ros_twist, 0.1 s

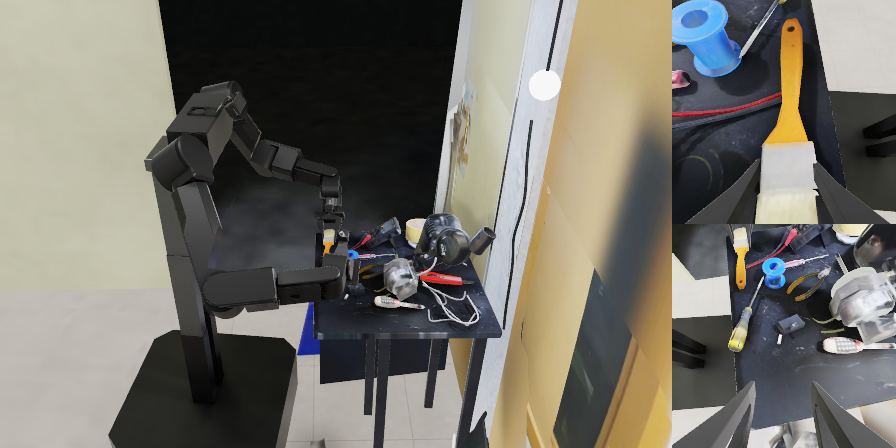R 425 -225 178, 5 71 -71, 100 -7 0, 43. L 338 151 18, 5 -71 -70, -100 -8 0, 35. Camera 551 -1548 1251, -9 82 -56, 99 11 0

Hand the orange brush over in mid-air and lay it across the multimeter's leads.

right_twist: {linear: {x: 0.000, y: 0.000, z: 0.000}, angular: {x: 0.00, y: 0.00, z: 0.00}}
right_gripper: {position: 0.044}
left_twist: {linear: {x: 0.000, y: 0.000, z: 0.000}, angular: {x: -0.02, y: -0.02, z: -0.01}}
left_gripper: {position: 0.020}
